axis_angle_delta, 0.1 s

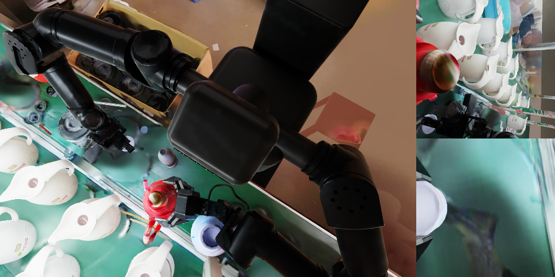R 179 -400 65, -3 -1 -100, -15 -99 1, 64. L 262 -94 336, 40 -84 -37, -90 -43 0, 101. Camera 192 37 1076, -22 -15 -96, -56 83 0

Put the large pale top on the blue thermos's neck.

right position: 0.9 0.1 4.7; rotation: 0.26 -0.86 -0.45 1.4; gripper: 2.3
left position: 0.0 0.0 0.0; rotation: -0.93 -0.12 -0.34 0.1; gripper: 10.0
